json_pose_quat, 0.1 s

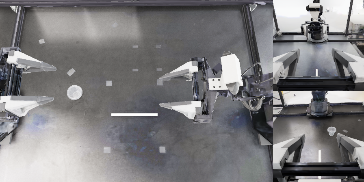R 13 -74 211, 0 99 -13, 100 0 -1, 60. L 3 174 296, 1 -100 0, -100 -1 0, 60. Camera -172 -11 774, 31 1 -95, 0 -100 -1
{"right": {"position": [0.013, -0.074, 0.211], "rotation": [0.468, -0.533, -0.530, -0.465], "gripper": 0.060}, "left": {"position": [0.003, 0.174, 0.296], "rotation": [0.499, 0.502, -0.498, 0.501], "gripper": 0.060}}

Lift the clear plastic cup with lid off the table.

{"right": {"position": [0.027, -0.011, 0.176], "rotation": [0.452, -0.548, -0.531, -0.462]}}
